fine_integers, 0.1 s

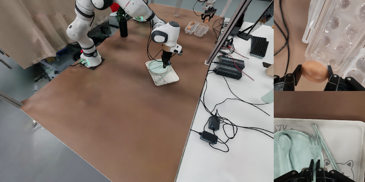R 652 -333 81, 1 0 -100, 75 -67 1, 7. L 808 679 88, 18 22 -96, -91 -33 -25, 55. Camera 821 -1098 778, -29 50 -82, 87 49 -2
65199,-33347,8111,28662,12817,172,736,80759,67910,8788,-23566,16125,-408,5485

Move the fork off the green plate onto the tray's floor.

68224,-35915,8117,28557,13232,-106,0,79302,66619,9645,-24896,14994,-318,1557
